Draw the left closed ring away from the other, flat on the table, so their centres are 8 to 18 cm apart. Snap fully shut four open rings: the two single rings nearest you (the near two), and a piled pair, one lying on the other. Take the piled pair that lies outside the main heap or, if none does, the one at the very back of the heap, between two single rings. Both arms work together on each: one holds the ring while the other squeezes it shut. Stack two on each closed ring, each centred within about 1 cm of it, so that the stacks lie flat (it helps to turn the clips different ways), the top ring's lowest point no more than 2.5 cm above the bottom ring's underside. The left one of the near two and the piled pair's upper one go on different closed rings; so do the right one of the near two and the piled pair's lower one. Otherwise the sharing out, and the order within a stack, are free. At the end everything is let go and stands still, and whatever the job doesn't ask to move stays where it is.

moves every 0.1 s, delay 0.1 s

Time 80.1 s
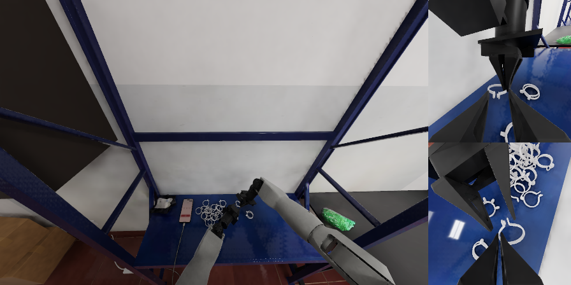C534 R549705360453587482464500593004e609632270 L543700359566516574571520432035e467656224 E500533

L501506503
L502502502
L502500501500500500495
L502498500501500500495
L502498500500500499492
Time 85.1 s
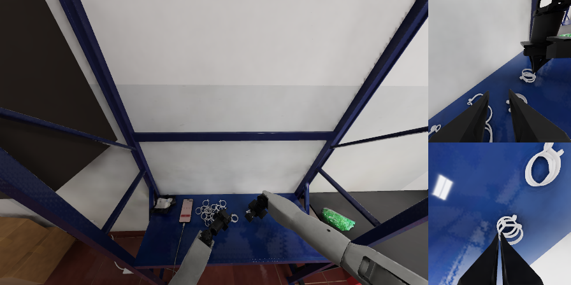C534 R569714350488599505440489579004e628629257 L529699350566516573571521432035e456657213 E500533

R500502501
hold
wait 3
R499500500
R499502500
hold
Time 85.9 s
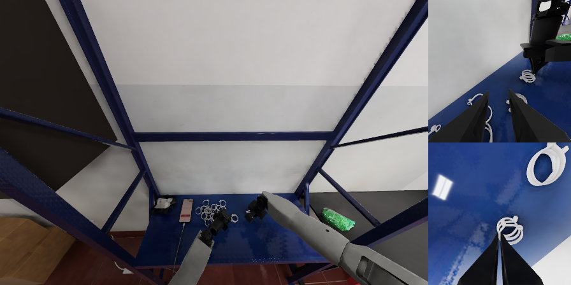C534 R569715350488599505440489579004e627630257 L529699350566516573571521432035e456657213 E500533

hold
R500499499500500501516
R500499499500500501516
R500499499500500500510
hold
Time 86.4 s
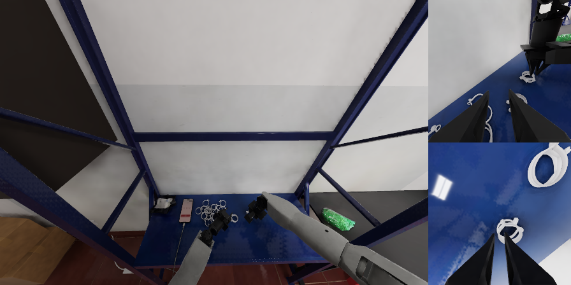C534 R569716350488599505440489579019e627630257 L529699350566516573571521432035e456657213 E500533

R501498501
R501498501
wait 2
R500492500
R500486500
R501473502
R506463504
R512464510501501500521
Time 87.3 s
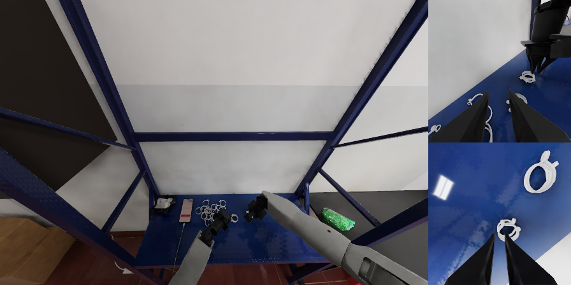C534 R568709348488599504439490578019e629628257 L529699350566516573571521432035e456657213 E500533

R515469514502501500521
R517475513501501500532
R517477511500500500521
R510485507500500500512
R504492505
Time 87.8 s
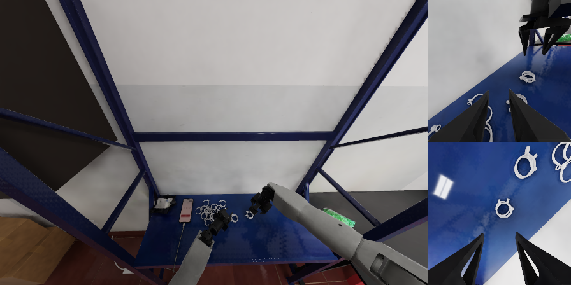C534 R575698354488599505440489579059e633624258 L529699350566516573571521432035e456657213 E500533

R500497501
hold
hold
hold
hold
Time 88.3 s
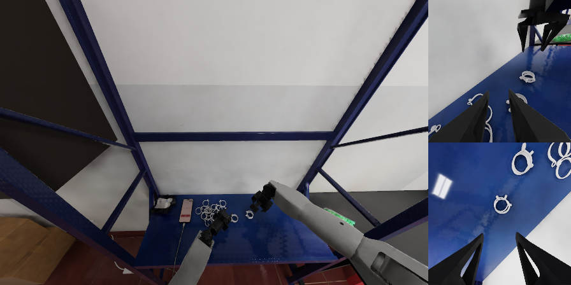C534 R575697355488599506440488579059e634624259 L529699350566516573571521432035e456657213 E500533

hold
hold
hold
hold
hold
